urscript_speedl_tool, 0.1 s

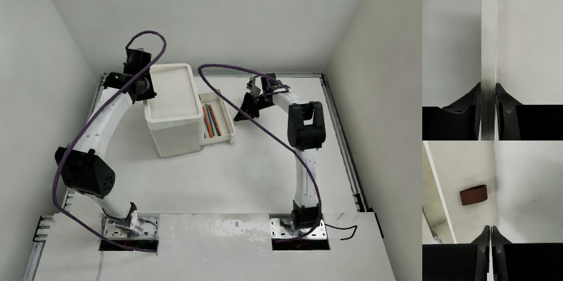R 120 902 637, -73 66 15, 68 73 10, 0. L -239 688 591, -18 70 69, 97 0 25, 15. Camera 950, 0 87 50, 100 0 0

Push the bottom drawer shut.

speedl(in_tool([-0.039, -0.066, 0.104, 0.03, 0.02, 0.02]), a=5) # right
rq_move(255) # right
speedl(in_tool([0.000, 0.000, 0.000, 0.00, 0.00, 0.00]), a=5) # left
rq_move(255) # left
